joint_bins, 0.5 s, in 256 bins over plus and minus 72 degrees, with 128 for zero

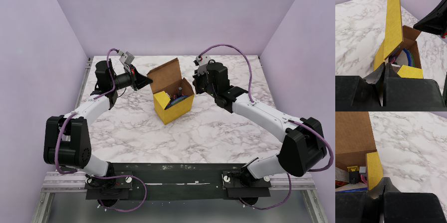R joints 31 86 62 -3 6 2, 396 -82 211, 81 37 -45, 42 -91 1, 0. L joints -6 89 54 25 54 -14, 394 123 234, 49 -86 -10, -78 -49 39, 3. Camera -107 49 848, 48 -1 -88, -1 -100 0

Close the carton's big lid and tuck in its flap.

128 128 128 128 128 128 0 128 128 128 128 128 128 0
